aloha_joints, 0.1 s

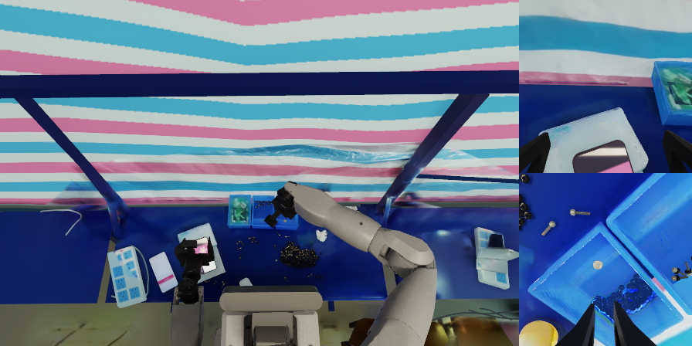R joints -56 -36 80 89 26 -8 78, 566 -84 86, 1 1 -100, 70 72 1, 15. L joints -32 3 4 -126 5 27 1, 439 252 142, 92 0 -39, 1 -100 2, 89. Camera 63 20 1421, 46 0 -89, -1 -100 0
[-0.553, 0.051, 0.066, -2.197, 0.086, 0.474, 0.013, 0.99, -0.979, -0.628, 1.396, 1.557, 0.461, -0.133, 1.368, 0.17]

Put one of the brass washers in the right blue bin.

[-0.553, 0.051, 0.066, -2.197, 0.086, 0.474, 0.013, 0.99, -0.979, -0.628, 1.396, 1.557, 0.460, -0.134, 1.368, 0.19]
